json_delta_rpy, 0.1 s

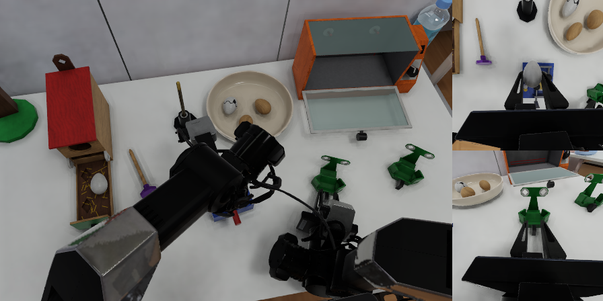R 257 -200 28, 88 -42 -23, -43 -90 0, 26. L 329 35 98, 53 8 -84, 18 -98 3, 34. Camera 82 49 673, 44 -8 -89, -18 -98 0

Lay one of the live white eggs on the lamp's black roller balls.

{"left": {"position": {"x": -5.6, "y": -8.2, "z": -0.5}, "rotation": {"roll": 0.1, "pitch": -0.7, "yaw": 0.3}, "grip": 0.27}}
